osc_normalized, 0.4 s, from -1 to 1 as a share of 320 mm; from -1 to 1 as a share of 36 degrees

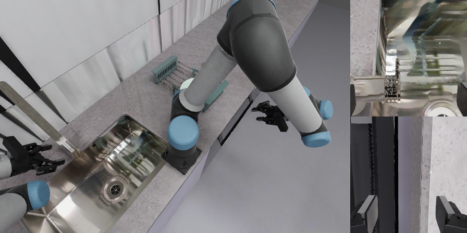R -182 -694 286, 70 -1 -72, 72 0 70, 50. L 341 48 400, 0 -71 -71, -100 0 0, 84. Camera -196 -4 1077, 35 -44 -83, -79 -62 0

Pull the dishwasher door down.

[0.008, -0.005, -0.279, 0.010, 0.125, 0.009, -0.17, 0.000, 0.000, 0.000, 0.000, 0.000, 0.000, -0.99]
